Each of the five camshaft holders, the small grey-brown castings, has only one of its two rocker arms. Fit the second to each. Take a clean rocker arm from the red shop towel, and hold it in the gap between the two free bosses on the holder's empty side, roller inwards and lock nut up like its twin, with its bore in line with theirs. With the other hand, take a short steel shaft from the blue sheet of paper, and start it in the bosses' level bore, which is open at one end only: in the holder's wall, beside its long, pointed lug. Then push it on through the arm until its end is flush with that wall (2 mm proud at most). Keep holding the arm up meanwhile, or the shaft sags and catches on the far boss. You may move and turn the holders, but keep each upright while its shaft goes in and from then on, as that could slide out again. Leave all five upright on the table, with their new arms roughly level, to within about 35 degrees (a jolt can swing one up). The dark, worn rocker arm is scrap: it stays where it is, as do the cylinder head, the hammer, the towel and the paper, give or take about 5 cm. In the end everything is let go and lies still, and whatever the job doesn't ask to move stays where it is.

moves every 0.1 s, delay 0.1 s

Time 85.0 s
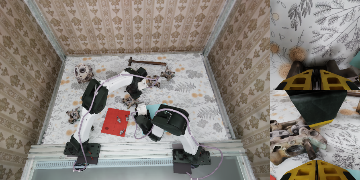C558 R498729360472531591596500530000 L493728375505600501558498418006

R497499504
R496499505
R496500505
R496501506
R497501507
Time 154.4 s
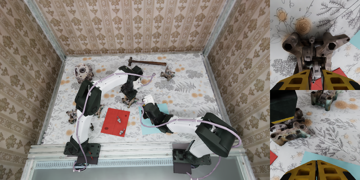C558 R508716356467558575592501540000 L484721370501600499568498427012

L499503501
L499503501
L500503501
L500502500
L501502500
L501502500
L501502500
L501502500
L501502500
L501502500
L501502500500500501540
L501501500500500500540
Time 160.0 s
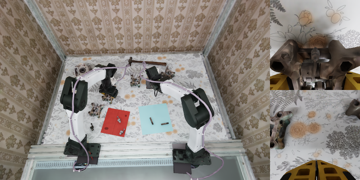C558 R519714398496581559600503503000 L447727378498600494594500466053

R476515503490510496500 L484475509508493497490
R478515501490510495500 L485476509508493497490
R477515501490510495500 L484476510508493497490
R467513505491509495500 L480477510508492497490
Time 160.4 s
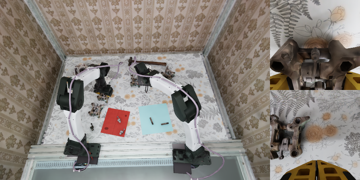C558 R508714401500584554600503496000 L440728379499600494597500475053

R475515499493507495500 L485476509508494497490
R481519496493506495500 L488479509508494498490
R487522497493506495500 L492481509508495498490
R485520503495506496500 L492483509508496498490
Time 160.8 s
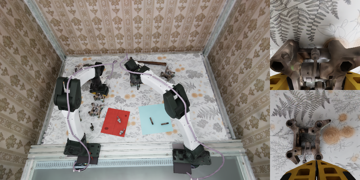C558 R498714403501586551600503493000 L434728380499600495598500482053

R488520500495505496500 L493483509508496498490
R494522496496504495500 L496486508507498498490
R499523496496503495500 L500489507507499498490
R501524497497502496500 L501491506506500498490
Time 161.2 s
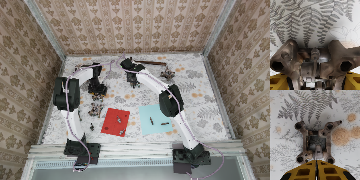C558 R494715404502587550600503491000 L431730381499600496599500486053

R501522499498502496500 L502489506506500498490
R501520499498502496500 L502492505505500498490
R501520499498502496500 L503494503505500498490
R501520499498502496500 L503495502504501498490
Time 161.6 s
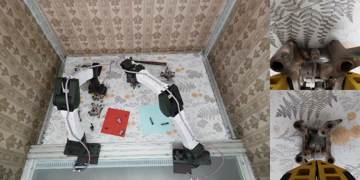C558 R494716404503587550600502490000 L431730381500600497599500486053

R501520499498502497500 L504497501503501499490
R501520499498502497500 L505499500
R500517499498501497500 L505499499
R499510499 L505499499
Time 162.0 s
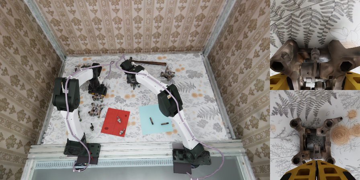C558 R495720404505588548599500489000 L431730381500600498599500486053

R499501500 L504499500
R499495500 L504499500
R499493501 L503499500
R499494501 L503499500
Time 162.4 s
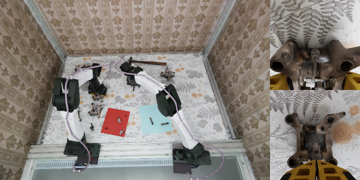C558 R495722403507588547599498489000 L431730381500600498599500486053

R499494501 L503499500
R500496500 L503499500
R501498499 L503499500
R501498499 L503499500
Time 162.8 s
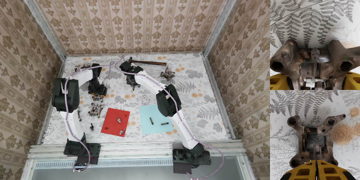C558 R494721404506588548599499489000 L431730381500600499599500486053

R501498499 L503499500
R501498499 L503499500
R501498499 L502499500
R500498499
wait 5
R500499501500500500540 L501499500500501499521
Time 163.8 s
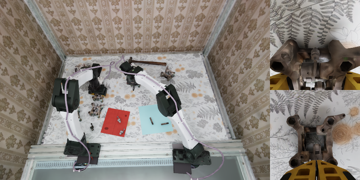C558 R495721404506588548599499489000 L431730381499600499599501486053

R500499502500500500540 L501499500500501499521
R500501505501500500540 L501497500500501499519
R500503509501500501539 L499494500
R500506515501499501532 L496490500499499500500
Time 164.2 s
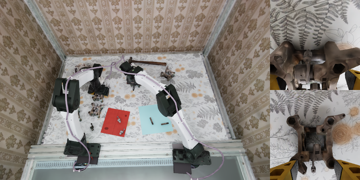C558 R495721404506588548599499489064 L433731381500600500599500485073

R501510519500499500513 L496485499
R501520521 L496477498498499500500
R505533519497498498500 L496469496
R510540514495498496500 L497451497499497500500
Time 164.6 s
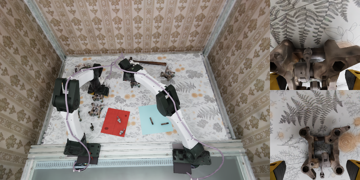C558 R492719409503585552599502489077 L433729381500600499599500485073

R510538512495498497500 L497437496500495500500
R506529512497498499500 L504449473501484499500
R503524511 L509468448501473499500
R501520510 L518492424497465499500
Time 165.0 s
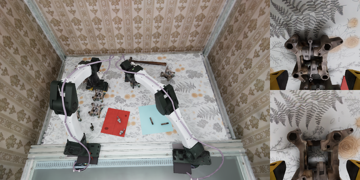C558 R494725410506587549599499489077 L435715377500600504600500493073

R501519509 L526505424496460499500
R501519508 L536511437498457499500
R501518508 L544512447500455499500
R501518508 L549510461502458499500
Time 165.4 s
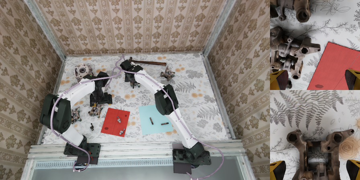C558 R494725410506587549599499490077 L447719351499600498597502523073

R501518508 L550509470502460498500
R501517507 L542506482502466498500
R500510506 L535506487501470499500
R497501505 L522506493500478501500
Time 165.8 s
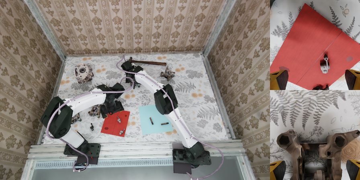C558 R495730411506588547600498490077 L463721341501600501588498548073

R496496503 L514506496499484502500
R497496502 L507503501500489501500
R498498500 L502500505500492501500
R499498499 L500499506500494501500
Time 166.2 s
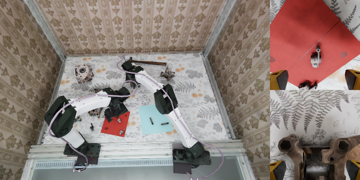C558 R494730412505588548600500491077 L467723339501600501583499556073

R500498499 L499499505499496502500
L499499505499496502500
L499499505500497502500
L498498504
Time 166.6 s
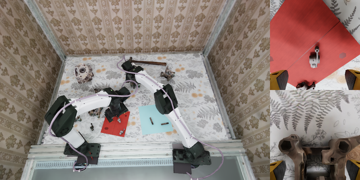C558 R494730412505588548600500491077 L467724340501600501581499558073

L498498503
L497498501
L496499500
L495500499
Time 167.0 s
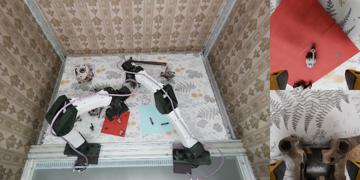C558 R494730412505588548600500491077 L468723340501600501581499559073

L496500499
L497500499
L498500500
hold
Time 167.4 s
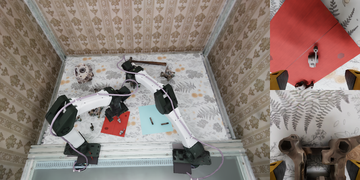C558 R494730412505588548600500491077 L467723340500600500581500559073

hold
hold
hold
L498504503500499500465
L497508505500499500465
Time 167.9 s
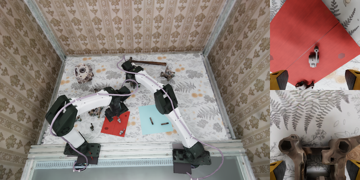C558 R494730412505588548600500491077 L467723340500600500581500559057

L495514507500499500481
L495519509
L497522508
L498524505
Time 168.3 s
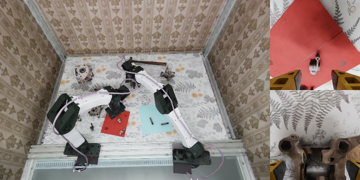C558 R494730412505588548600500491077 L465727342499600498578502563039

L500521502502503498500
L502517502502503498500
L502514502502503498500
L502513502502503498500
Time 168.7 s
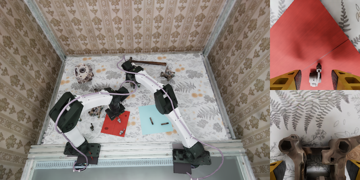C558 R494730412505588548600500491077 L465731342499600499578502563039

L501511501502503499500
L500509500501503499500
L500507500501503499500
L500507500501503499500
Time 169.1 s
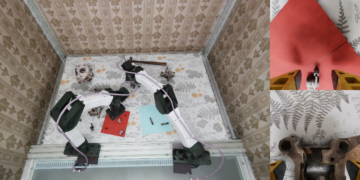C558 R494730412505588548600500491077 L465732343499600499578501563039

L500507499501503499500
L499507499501503499500
L499505499
L500503500
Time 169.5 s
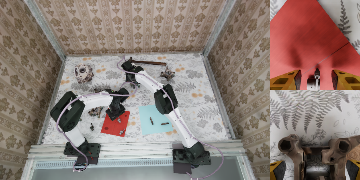C558 R495730412505588548600500491077 L464733342499600499579501561039

hold
hold
hold
hold
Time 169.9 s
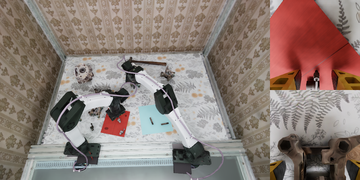C558 R495730412505588548600499491077 L465734343500600500580500560039

hold
R500499500500500499460 L500499500500499500461
R500499500500500499460 L500499500500499500461
R501500500500501499460 L500499500500499500484
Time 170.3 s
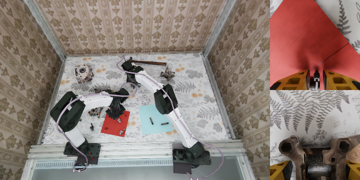C558 R495730412506588548600499490055 L465734343500600500580500560006

R499500501500500500460 L500499500500499500495
R499500501500500500460 L500499500500499500495
R499500502500500500460 L500499500500499500495
R498500502 L499498499
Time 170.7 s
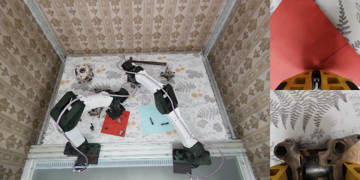C558 R495730412506588547600498490055 L465734343500600500580500560006

R497500503 L499496499499500501495
R497500504 L498490498
R498501503 L497485497499502501495
R497497502 L489472505500510501495
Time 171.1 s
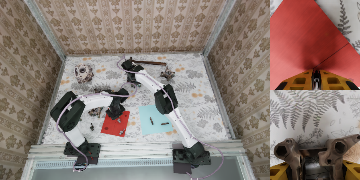C558 R495728412506588547600498490055 L464734342499600499580501560006

R495492503502500500490 L483460513502519500495
R495479503504501502490 L468451529505533499495
R496470503506503503490 L455450537507545499495
R512470482506511504490 L445452541508553501495
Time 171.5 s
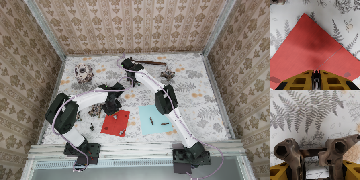C558 R495725412505587548600499490054 L456723350501600503590498544006

R526464464507519506490 L443454540508558502495
R533460441508529507490 L445454540508560501495
R526452437513536510490 L447453541509562501495
R500454439516539510490 L448455545510561500495
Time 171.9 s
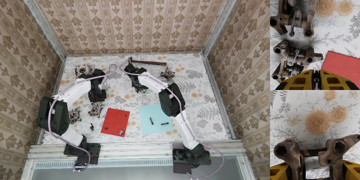C558 R507722393517590541596495471054 L434711365502599510600498501006

R482464438514540509490 L451460547511559500495
R466477446510536506490 L474498540507545499495
R464484451506533503490 L497533532503532498495
R468496467504528499490 L530538531500521496495
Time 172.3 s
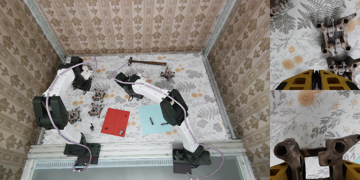C558 R493711375519587545583511445054 L418707377503599514593502462006

R476515475501524494490 L548526541501512495495
R496534481496517488490 L553506546505508495495
R508542486494512485490 L549492549508504494495
R519538489494507484490 L535489538507501494495
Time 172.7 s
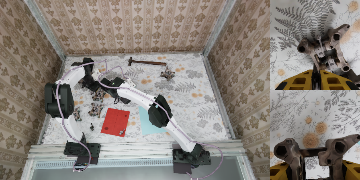C558 R481718371524588541572512432054 L430715386505599511587501450006

R519532493495505486490 L527492527505500495495
R517523495496504489490 L519496515503500495495
R514520498497503491490 L515496510502500496495
R513517499497503493490 L513496509502500496495
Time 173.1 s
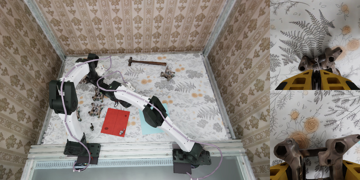C558 R482726370530588537571505430054 L433715391506599513587501451006

R512515499497503494490 L512495509502500496495
R512512498498503494490 L512496509502500496495
R512509498498503495490 L512496509503500496495
R513507497498503494490 L511496506502501496495
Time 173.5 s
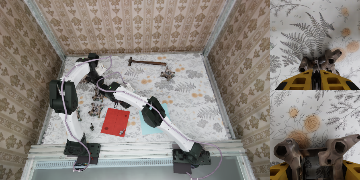C558 R481728370531588537571504430054 L434714392506599514587501451006

R513507497498503494490 L508498503501501496495
R513507497498503494490 L505498503
R514507497498503494490 L503499502
R514507497498502494490
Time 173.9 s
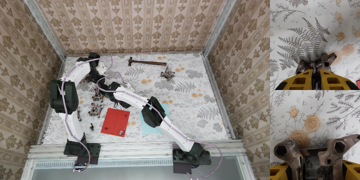C558 R482729370532588536570504429054 L436713393510598515587499451006

R512504498498501495490
R509503498499501496490
R507503498499500496490
R505503498499500497490
